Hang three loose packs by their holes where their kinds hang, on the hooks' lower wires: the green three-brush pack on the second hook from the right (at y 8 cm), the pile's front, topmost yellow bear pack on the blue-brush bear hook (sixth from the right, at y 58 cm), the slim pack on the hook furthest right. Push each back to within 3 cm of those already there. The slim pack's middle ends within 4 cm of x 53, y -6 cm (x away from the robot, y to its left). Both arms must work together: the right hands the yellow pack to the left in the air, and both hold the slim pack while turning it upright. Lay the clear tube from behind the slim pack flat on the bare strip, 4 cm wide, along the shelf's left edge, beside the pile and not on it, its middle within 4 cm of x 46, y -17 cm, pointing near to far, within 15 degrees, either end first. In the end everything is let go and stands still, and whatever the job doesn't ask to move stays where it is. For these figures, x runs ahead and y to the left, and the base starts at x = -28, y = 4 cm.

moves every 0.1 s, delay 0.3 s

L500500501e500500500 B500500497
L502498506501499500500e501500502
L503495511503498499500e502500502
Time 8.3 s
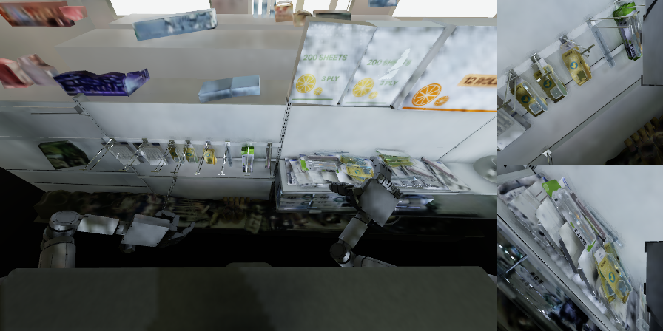C550 R609657351487574566401495487162e610626250 L401683326474537589596504527168e387630245 E500550

L504493516505497499500e502500503
L506491521505496499500e503500505
L507488525506496498500e504499507
L508485529508495498500e504499507
L509483532508494498500e505499507
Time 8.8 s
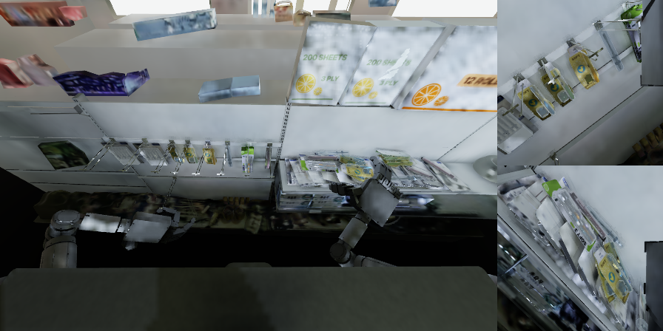C550 R609657351487574566401495487162e610626250 L401682330471533590596504529168e387630245 E500550

L510479534509494497500e506499509
L510475538510492496500e506498510
L510473539510491495500e507498510
L511469540511491494500e507498511
L510465540511490494500e507497511
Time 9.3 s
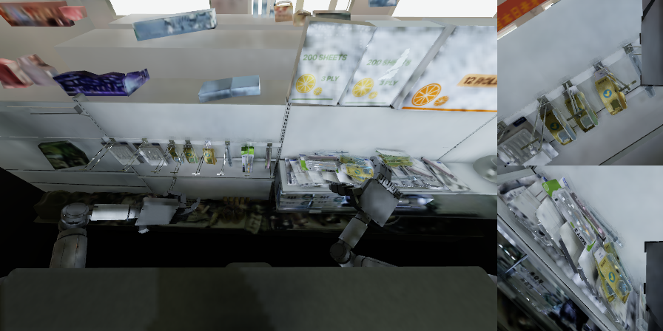C550 R609657351487574566401495487162e610626250 L405672348462519590592494540168e390629249 E500550

L510463539511490493500e508497512
L509460539511489492500e508496513
L508457538511488491500e509496513
L508455536511488490500e509495513
L507455533510488489500e509495514
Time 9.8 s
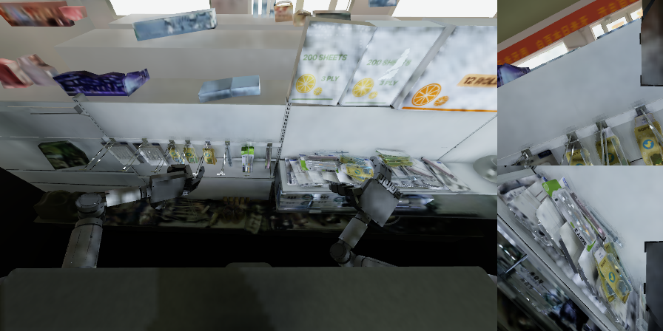C550 R609657351487574566401495487162e610626250 L410654369446506584581474553168e394628254 E500550

L505454530509488488500e509494514
L504454526508488487500e509494514
L502454524508487487500e509493513
L502457521508487486500e509493513
L502459517507487485500e510492513
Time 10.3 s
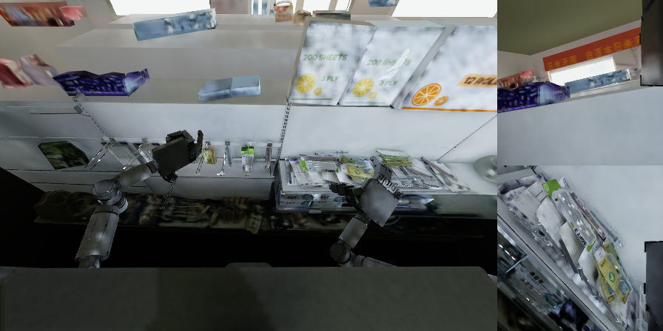C550 R609657351487574566401495487162e610626250 L413630387429504570559449563168e398625261 E500550

L501462514505488484500e510491513
L501465511504488484500e509491514
L500469508503488484500e509490513
L501472505502489484500e509490513
L503476502502489484500e509490512
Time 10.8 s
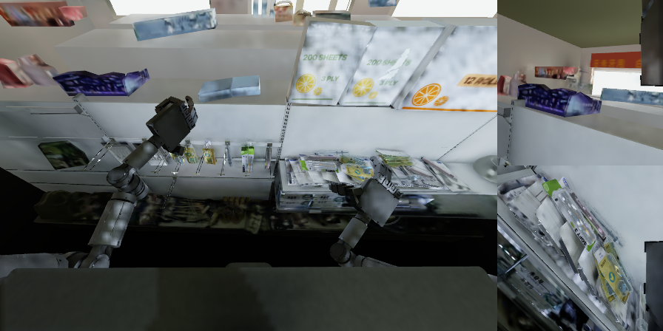C550 R609657351487574566401495487162e610626250 L412608397416518551524429566168e403621268 E500550

L503479500501489485500e509489512
L505484498500490485500e508489512
L506488495499491484500e508489511
L507490493498491485500e508488511
L507493491497491486500e508488511
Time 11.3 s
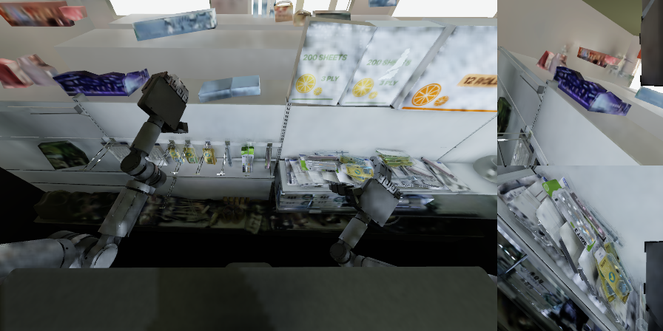C550 R609657351487574566401495487162e610626250 L412596398415540534490425565168e408616274 E500550

L509495489497492488500e507488510
L509498488496492488500e507488510
L510499486496492489500e507488509
L510500484496492490500e507488509
L510501483495493490500e506488508
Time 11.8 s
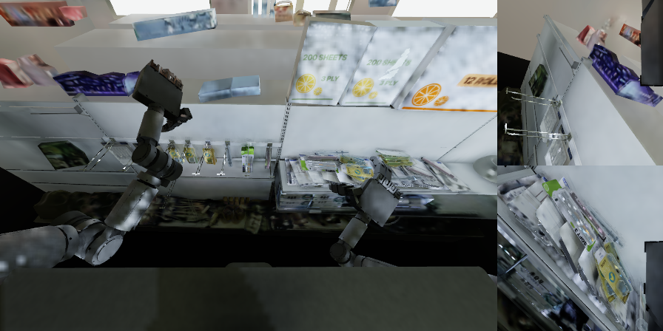C550 R609657351487574566401495487162e610626250 L415592393425564517459434563168e412610279 E500550

L510501482495493491500e506488508
L509502481495493493500e506489507
L510502481496494494500e505489506
L509503480496493494500e505490506
L507503480495493495500e505489506
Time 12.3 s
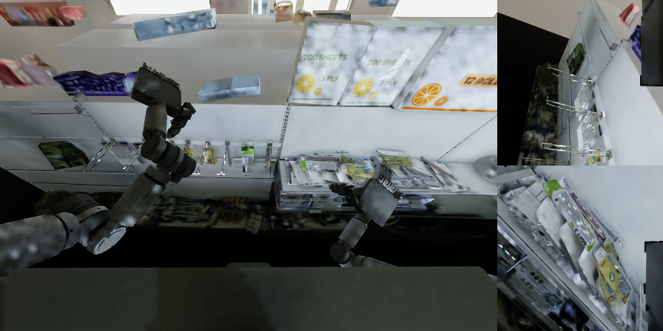C550 R609657351487574566401495487162e610626250 L420594383439579498436452560168e415604284 E500550

L506502481496494496500e504490505
L505501481497495497500e504492504
L505501482497495497500e504492504
L504502483497494497500e504491504
L503501484497495498500e503492504
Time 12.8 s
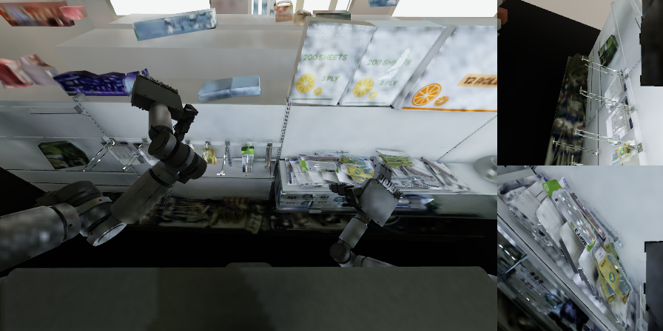C550 R609657351487574566401495487162e610626250 L423597372448584484425464555168e418599287 E500550

L502500486497496499500e502493503
L502500488498497499500e502495502
L502500490499497499500e502496502
L502499493499497499500e502496502
L501499495e501497501
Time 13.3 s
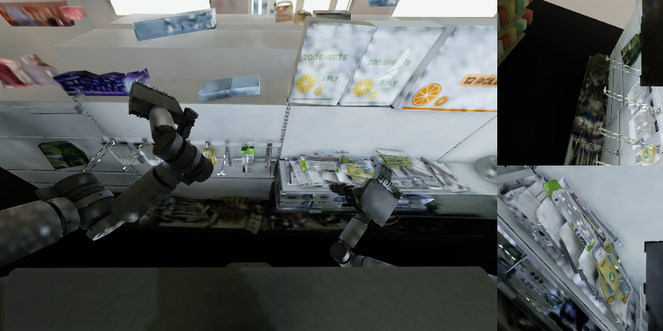C550 R609657351487574566401495487162e610626250 L425598364453584475419470550168e419595288 E500550

L500499497e500499501
Le500499501
hold
hold
hold
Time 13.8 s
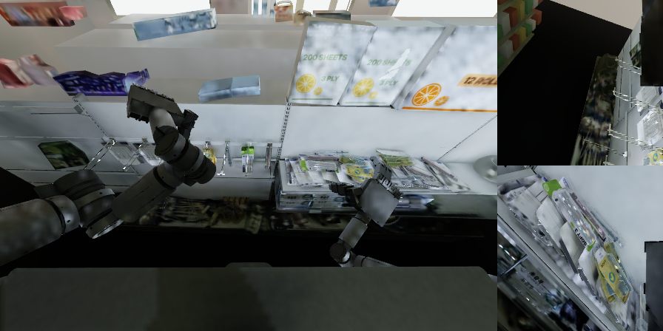C550 R609657351487574566401495487162e610626250 L425598360455585471417472548168e420594289 E500550

hold
R500506500500500500487 L501500500500500500482
R500512500500500500487 L501500500500500500482
R500514500 L500500500500500500495
R500510500
R499510500500500500485 L500502500500500500487
R500513500500500500485 L500504500500500500487
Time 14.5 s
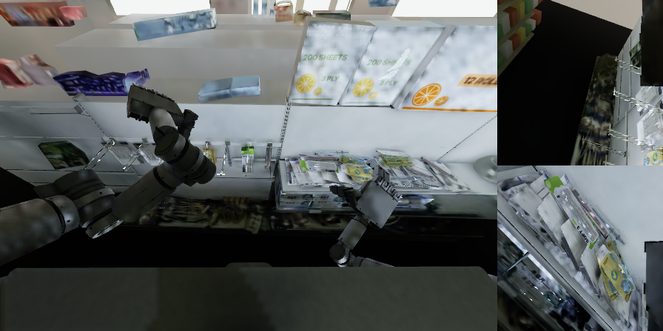C550 R610660351487574566401495487151e608626250 L426598360455585471417472548150e420594289 E500550

R500513500 L500505500e494498503
R500513500 L500505500e494498504
R499513500500500500484 L500508500500500501484
R499513500500500500484 L500513500500500500484
R498514500 L500514500500500500495
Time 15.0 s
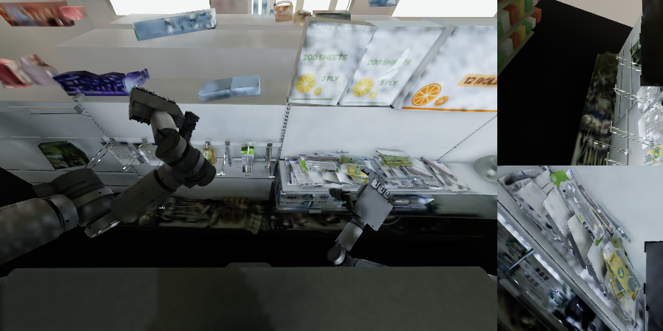C550 R610667351487574566401495487136e600625253 L426600360456585471417473548138e419594289 E500550

R500515500e483506508 L500515500
R500511500e482499510 L500511500
R500511499499501500482 L500511500500500500483
R499513500500500500482 L500513500500500500483
R500516500500500500495 L500515500500500500495e497512504
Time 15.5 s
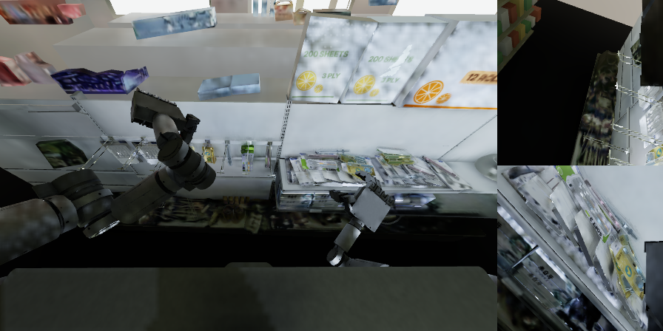C551 R609667349486574566401495486120e590621255 L425600357456585471416472547123e417592286 E500550

R501515500 L500515500e496511504
R500514500 L499513500
R500514500500500500481 L499514500500500500482
R500515500500500500481e506517501 L500515500500500500482
R500515500500500500495e506517501 L500515500500500500495
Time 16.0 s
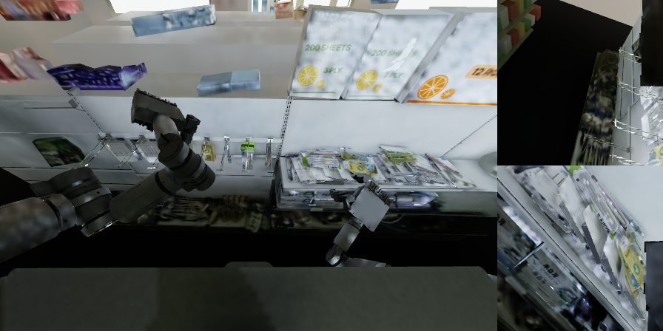C551 R609667348487574566401494486102e588619254 L426600356455585472417472548106e417591286 E500550

R501515500 L500515500
R500515500 L500515500
R500509500 L500509500
R500509500500500500480 L500509500500500500482
R500513500500500500480 L500513500500500500482
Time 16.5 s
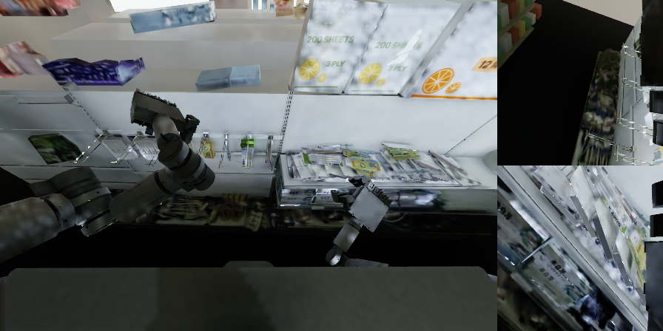C551 R610671345486574565401494486083e592623251 L427603353455585471417472547088e418594283 E500550

R500516500500500500495 L500515500500500500495
R500515500 L500515500
R500515500 L500515500
R500510500 L500510500
R500510500 L500510500
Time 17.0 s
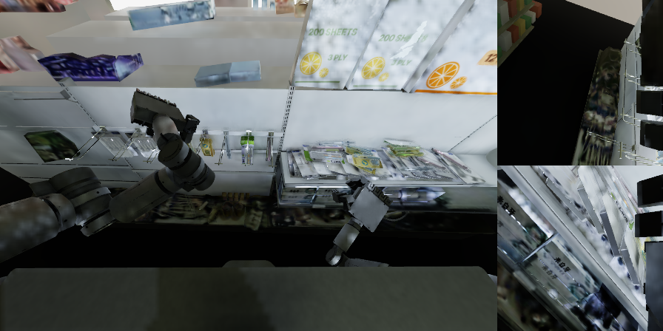C550 R610666350486574565401494486064e591618257 L427598358455585471416472547071e418590288 E500550

R501513500 L500513500
R500516500 L500516500
R500515500 L500515500
R500515500 L500515500e498511503
R500510500 L500510500
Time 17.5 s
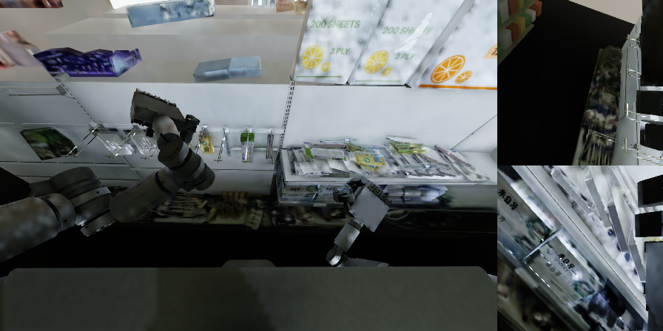C551 R608670348486574565401494486064e589621254 L424601356455585471416472547071e416593286 E500550

R500510500 L500509500
R500513500 L500513500
R500515500 L500516500
R500515500 L500515500
R500515500 L500515500
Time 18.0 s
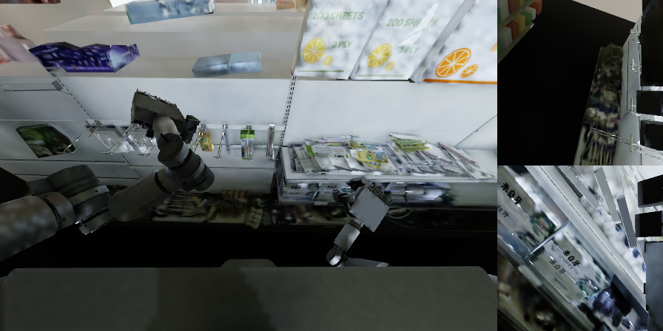C551 R608669350486574565401494486064e589620257 L425601358455585471416472547071e415591289 E500550

R500510500 L500509500
R500509500 L500509500
R499512500e506515500 L500512500
R500515500e507518500 L500515500
R500515500 L500516500
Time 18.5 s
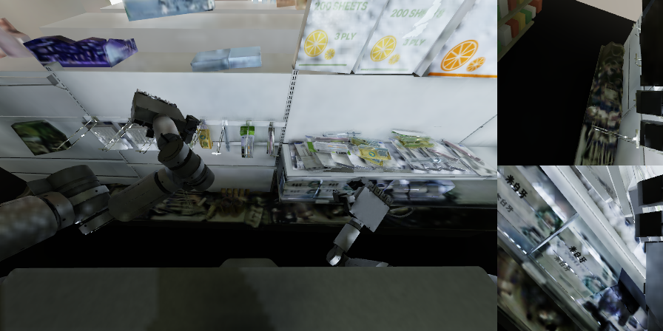C551 R608673350487574565401494486064e588624257 L424605358455585471417472548071e414596289 E500550

R500514500 L500514500
R500514500 L500514500
R500514500 L500514500
R500515500 L500515500
R500514500 L500514500
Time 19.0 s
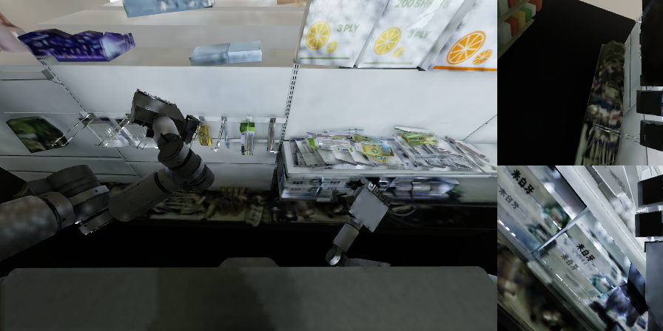C550 R611668355486574565401494486064e594620262 L429600362455585471416472547071e419591293 E500550

R500511500 L500512500
R500510500 L500510500
R500511500 L500510500
R500511500 L501510500
R500509500 L500509500
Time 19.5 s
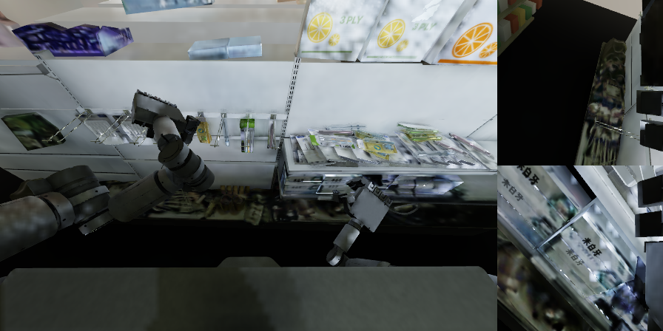C551 R614671350486575565401494486064e595622258 L431603358456585471416472547071e421593289 E500550

R500508500 L500508500
R500507500 L500507500
R500506500 L500506500
R500505500 L500505500
R500504500 L500504500
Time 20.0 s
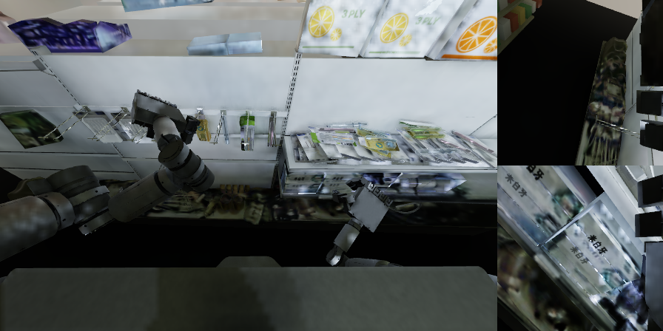C551 R610672348486575565401494486064e590622257 L427604356456585471417472548071e417594287 E500550

R500505500e506506504 L500504500
R500506500e507508503 L500505500
R500504500 L500504500
R502504500 L500505500
R500503500 L500504500
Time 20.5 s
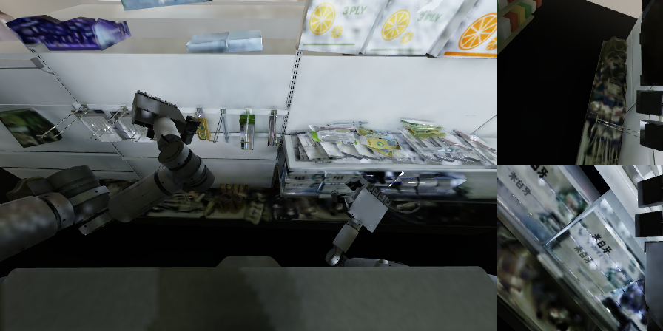C550 R607669350486575565401494486064e588618261 L425600360455585472417472548071e414591291 E500550

R500503500 L500503500
R500504500 L500503500
R500503500 L500503500
R500503501 L500503500
R500504500 L501503500
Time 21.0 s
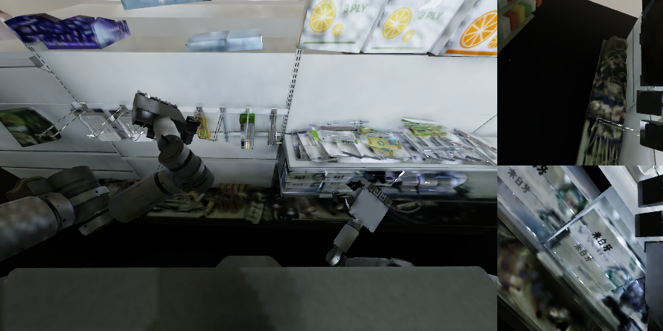C550 R608669350487575565401494487064e589618262 L425601360455585472417472548071e414591291 E500550

R501503500 L500503500
R501503500 L500503500
R500503500 L500503500
R500502500e506505501 L500502500
R500503500e506505501 L500503500
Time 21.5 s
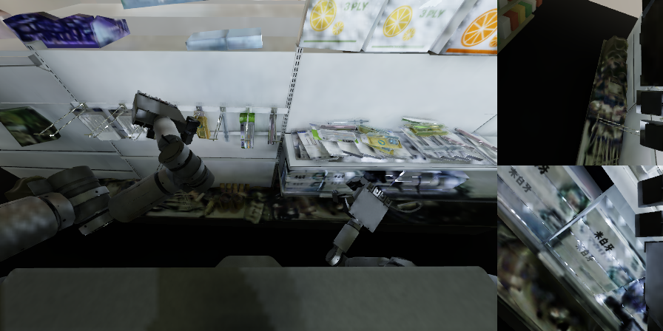C551 R610670347487574565401494487064e592620259 L427602356455585471417472548071e417592287 E500550

R500503500 L500503500
R501502500
hold
hold
hold
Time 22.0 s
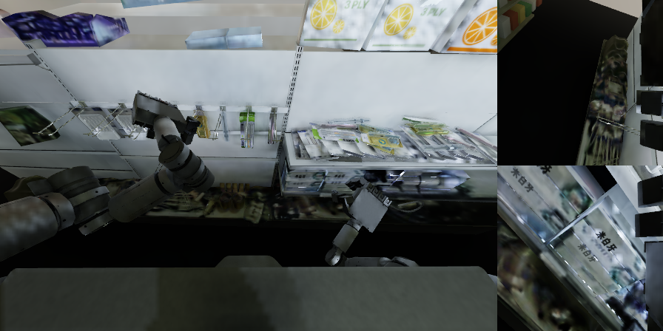C551 R610670347486574565401494486064e593620260 L427602356455585471417472548071e417592287 E500550

B504497495
B508493489
B511490485
B514488482
B515487480
B515487480
B516487480
B516487480
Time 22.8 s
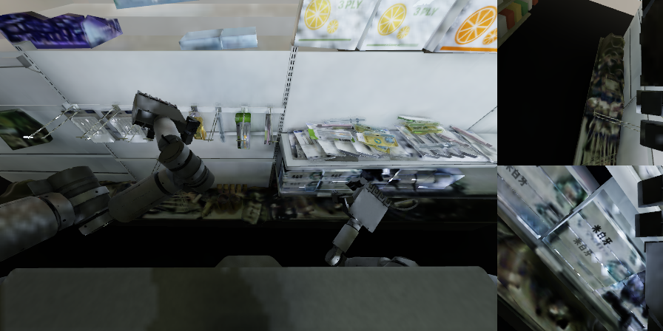C551 R610670347486574565401494486064e593620260 L427602356455585471417472548071e417592287 E500550

B516487480
B515487479
B515487479
B515487479
B515487479
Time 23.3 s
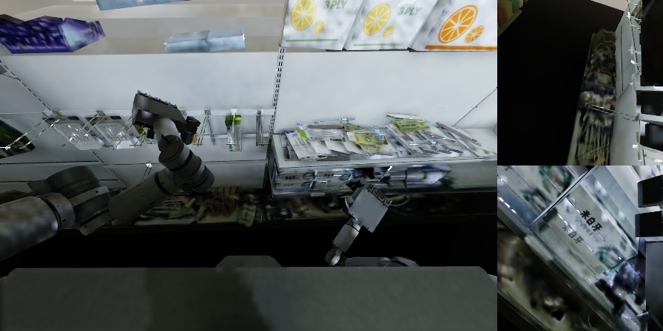C550 R607663355486574565401494486064e591613268 L424595363456585471416472547071e414585294 E500550

B516487479
B516487479
B516487479
B515487480
B515487480
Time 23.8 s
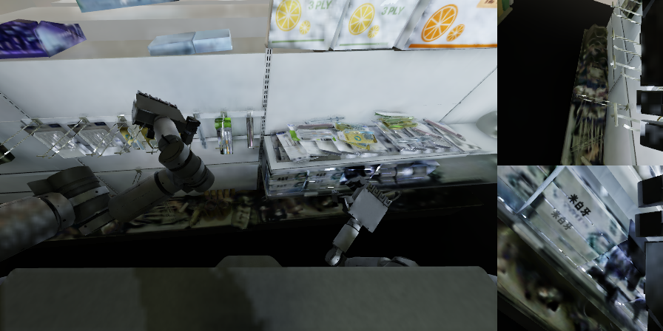C550 R606669355487574566401494487064e588619267 L423601365455585472417472549071e412591296 E500550

B515487480
B515487479
B516487479
B516487479
B516487479
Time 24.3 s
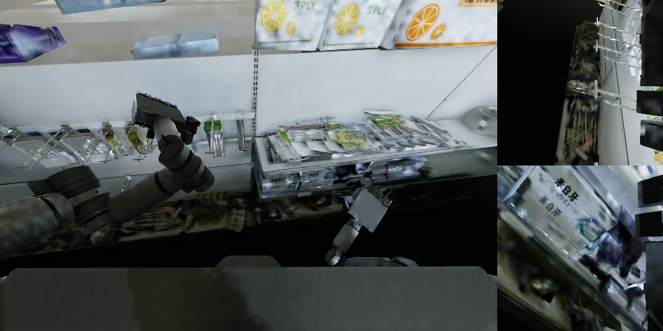C551 R608666353485574565401494485064e593616265 L426598360456585471416472547071e416588291 E500550

B516487479
B515487479
B515487479
B515487480
B516487480
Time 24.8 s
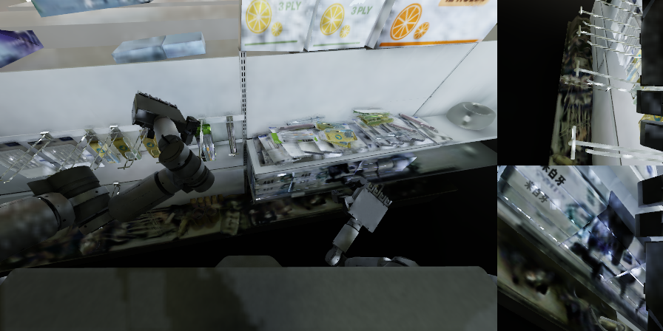C550 R609669350487574566401494487064e591619262 L426601360455585472417472549071e415591291 E500550

B516487480
B516487479
B516487479
B515487479
B515487479
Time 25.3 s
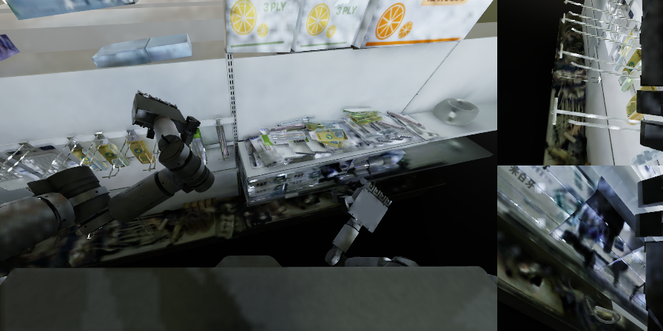C551 R609670348486574565401494486064e593620260 L427603356455585471417472548071e416592287 E500550

B515488479
B516488479
B516488479
B516487480
B516487480
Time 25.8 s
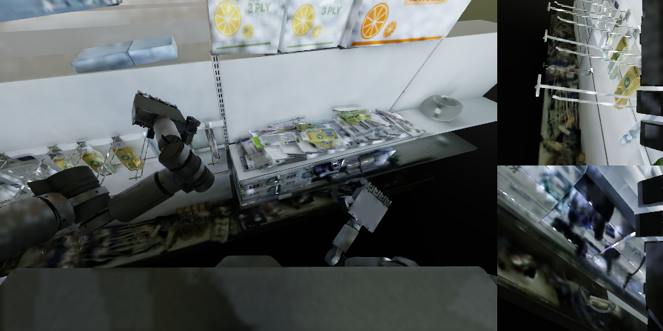C550 R608671350486574566401494487064e591621263 L426603360455585472417472548071e415593291 E500550

B516487480
B515487479
B515487479
B515487479
B516487479
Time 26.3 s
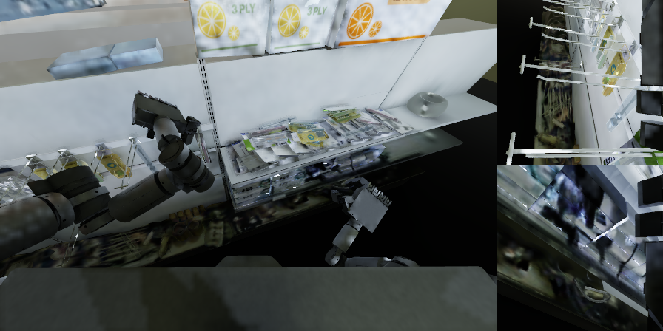C551 R613668350486574565401494486064e597618263 L431600358455585471417472548071e421590289 E500550

B516488479
B516488479
B516488479
B515487480
B515487480
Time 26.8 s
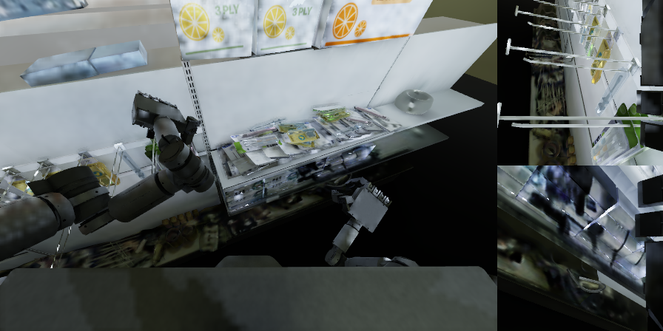C551 R605666346487574566401494488064e588616259 L423598357455585472417472549071e412588288 E500550

B515487480
B516487479
B516488479
B516488479
B516488479
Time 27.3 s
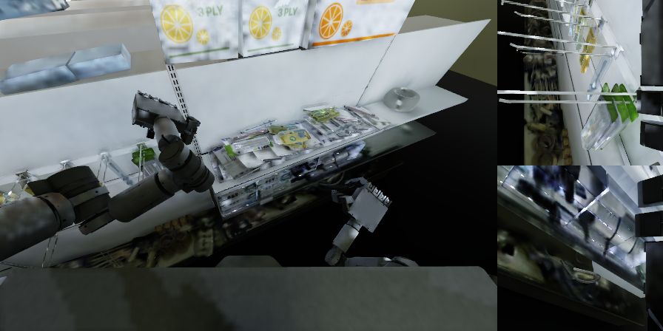C550 R611672353486574565401494486064e595622266 L429604361456585471416472548071e419594292 E500550

B516488479
B516487479
B516487479
B516487479
B515487479
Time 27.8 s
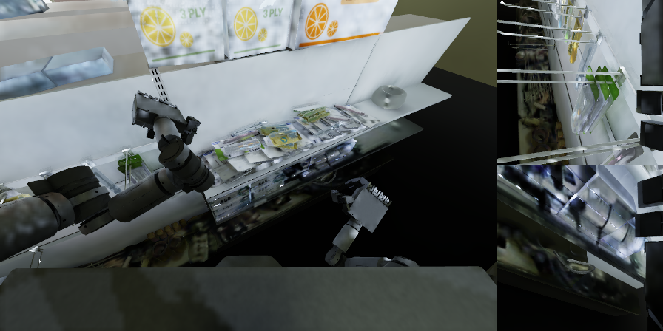C551 R608668348486574566401494487064e591618261 L425600358455585471417472548071e415590289 E500550

B515488480
B515488480
B516488480
B516488479
B516487479
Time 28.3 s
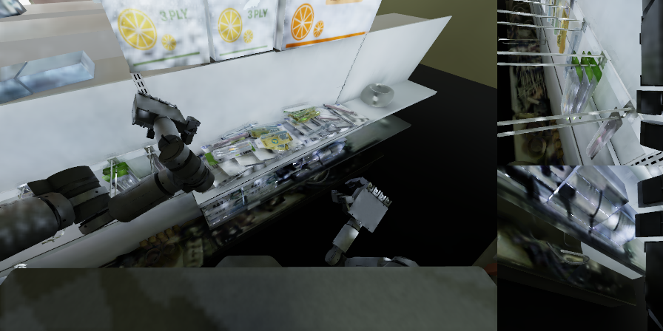C551 R608668350486574565401494486064e591618263 L425600358456585471416472548071e415590289 E500550

B516487479
B516487479
B516488479
B516488479
B515488480
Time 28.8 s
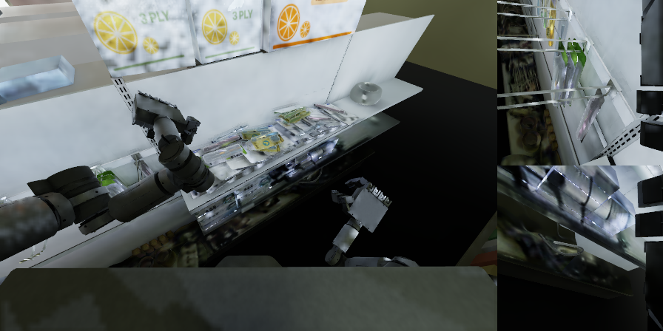C551 R610671350487574566401494488064e592621263 L428603362455585472417472549071e416593293 E500550

B515488480
B515488480
B516488479
B516488479
B516488479
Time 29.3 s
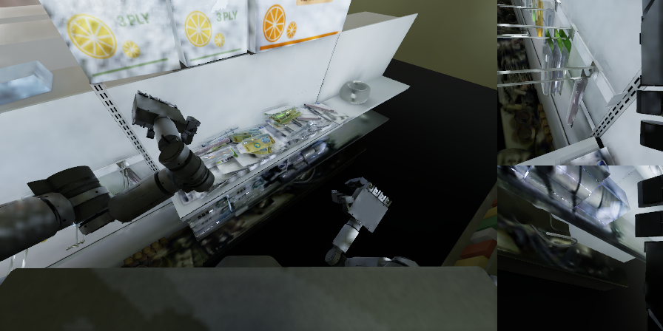C550 R609667351486574565401494486064e593617264 L427599360455585471417472548071e417589291 E500550

B516487479
B516487480
B516487479
B516488480
B516488479
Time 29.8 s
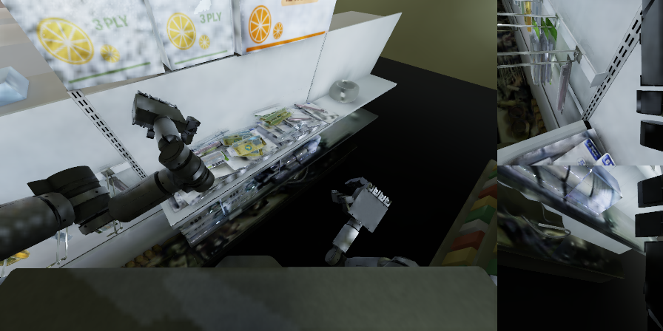C551 R608669352486574565401494486064e592619264 L426601361455585471417472548071e415591292 E500550

B515488479
B515488479
B515488479
B516488480
B516488480
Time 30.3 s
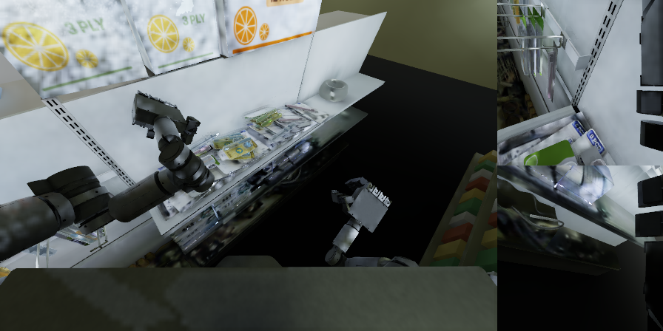C551 R607666353486574565401494486064e590616266 L424598361455585471417472548071e414588292 E500550

B516488480
B516488479
B512491484
B508494490
B505497494
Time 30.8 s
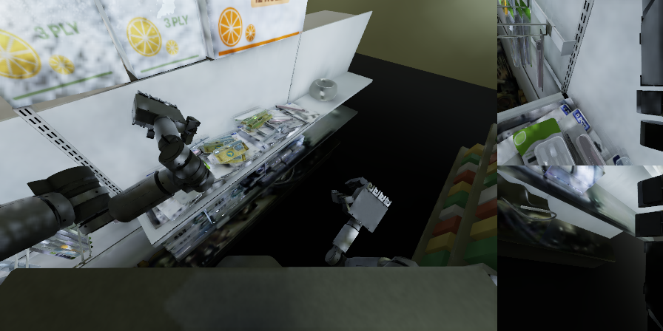C550 R605666349486574565401494486064e588616262 L422598358455585471417472548071e412588289 E500550

hold
hold
hold
hold
hold
